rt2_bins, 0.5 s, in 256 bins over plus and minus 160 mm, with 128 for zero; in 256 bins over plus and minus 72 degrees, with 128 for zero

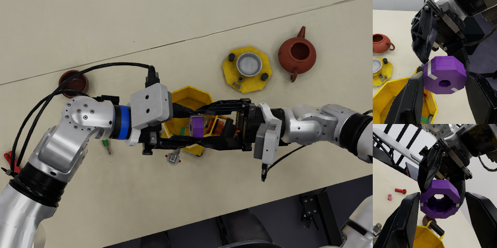R 256 -18 236, 15 98 14, 77 -20 61, 47. L 259 -4 234, -19 -90 -39, -98 14 15, 38. Camera 139 34 833, 21 -5 -98, -22 -97 0

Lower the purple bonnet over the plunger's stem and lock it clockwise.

0 127 113 125 128 129 127 103 128 136 134 133 122 123 255
